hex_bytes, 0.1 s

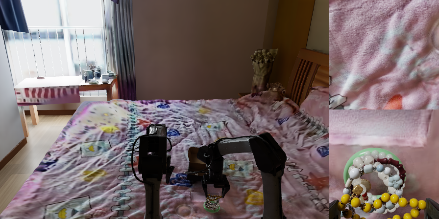R 229 799 981, 0 100 -3, 100 0 -2, 74. L -30 722 995, 0 100 -1, 94 0 -34, 92. Camera 897, 0 36 93, 100 0 0

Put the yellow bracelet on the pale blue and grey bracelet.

80080080080080080049E8008008008008008000ED
